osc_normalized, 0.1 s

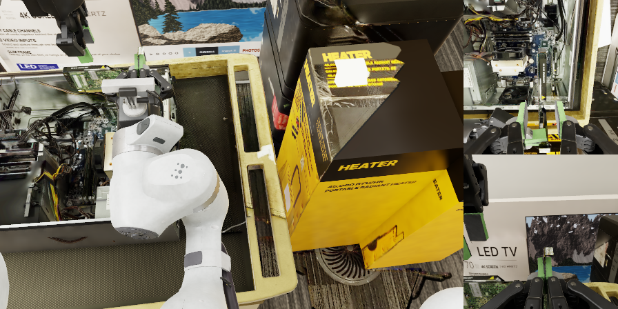R 606 158 308, 100 -3 -1, -3 -100 -2, 3. L 615 250 350, -2 0 -100, 100 -4 -2, 39. Camera 77 39 957, 43 -5 -90, -11 -99 0

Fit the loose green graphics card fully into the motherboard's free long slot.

[0.000, 0.000, 0.000, 0.000, 0.000, 0.000, 1.00, 0.000, 0.000, 0.000, 0.000, 0.000, 0.000, 0.10]
